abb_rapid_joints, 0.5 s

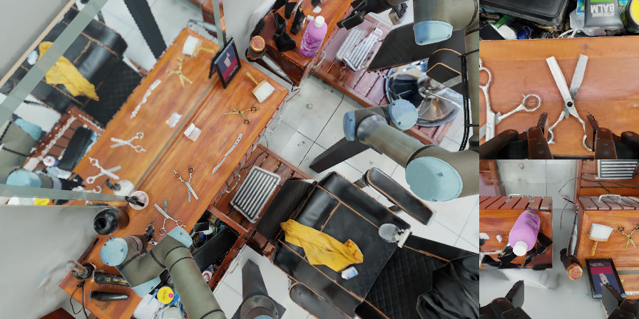R joints 45 -127 111 -95 -70 -40, 374 -525 430, 48 2 -88, 0 100 2, 87. L joints 78 -73 115 -132 -90 -10, 532 490 59, 0 0 -100, 3 100 0, 45. Camera 295 181 1221, 11 -15 -98, -82 -57 0
T_ROB_R: MoveAbsJ [44.9,-127.0,110.6,-94.8,-70.1,-39.9], vmax, fine, tool0;
T_ROB_R: g_MoveTo 87.5;
T_ROB_L: MoveAbsJ [77.8,-73.4,114.7,-132.1,-90.3,-9.9], vmax, fine, tool0;
T_ROB_L: g_MoveTo 45.4;

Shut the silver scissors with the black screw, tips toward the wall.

T_ROB_L: MoveAbsJ [78.6,-70.2,116.0,-136.6,-90.4,-9.6], vmax, fine, tool0;
T_ROB_L: g_MoveTo 44.8;
